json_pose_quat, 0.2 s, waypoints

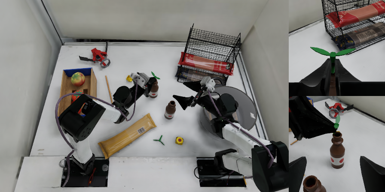R 295 -122 207, 61 79 9, 79 -61 0, 80. L 377 -2 169, 71 -69 13, -69 -72 -3, 7. Camera -155 46 951, 49 -1 -87, 0 -100 1
{"right": {"position": [0.295, -0.122, 0.207], "rotation": [0.326, -0.606, -0.297, -0.663], "gripper": 0.080}, "left": {"position": [0.377, -0.002, 0.169], "rotation": [0.273, 0.606, -0.255, 0.702], "gripper": 0.007}}

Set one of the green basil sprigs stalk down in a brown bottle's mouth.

{"left": {"position": [0.382, -0.006, 0.177], "rotation": [0.265, 0.598, -0.248, 0.715], "gripper": 0.000}}
